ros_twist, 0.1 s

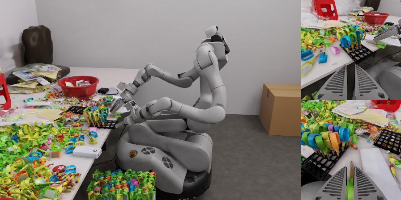R 364 49 50, 55 46 -70, 64 -77 -1, 20. L 225 273 61, 77 -33 -55, -39 -92 0, 21. Base. Camera -429 1804 829, 27 -90 -34, -96 -28 0

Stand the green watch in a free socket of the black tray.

right_twist: {linear: {x: 0.033, y: 0.031, z: -0.050}, angular: {x: 0.00, y: 0.00, z: 0.00}}
right_gripper: {position: 0.020}
left_twist: {linear: {x: 0.000, y: 0.000, z: 0.000}, angular: {x: 0.00, y: 0.00, z: 0.00}}
left_gripper: {position: 0.021}
cmd_vel: {linear: {x: 0.000, y: 0.000}, angular: {z: 0.00}}
